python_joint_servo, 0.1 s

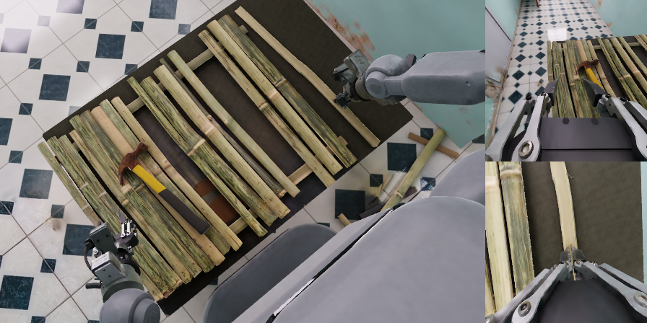R joints -47 17 -32 87 88 -25 13, 339 -468 16, 27 1 -96, 2 -100 0, 7. L joints 66 -31 13 -120 -59 13 -39, 416 220 182, 75 -11 -65, -15 -99 0, 50. Camera 140 43 1157, 19 -15 -97, -62 -78 0
right.servo_j([-0.829, 0.291, -0.558, 1.517, 1.529, -0.429, 0.228])
right.gripper.move(0.007)
left.servo_j([1.150, -0.542, 0.222, -2.101, -1.026, 0.227, -0.687])
left.gripper.move(0.050)

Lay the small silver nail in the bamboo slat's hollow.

right.servo_j([-0.827, 0.282, -0.556, 1.530, 1.538, -0.434, 0.234])
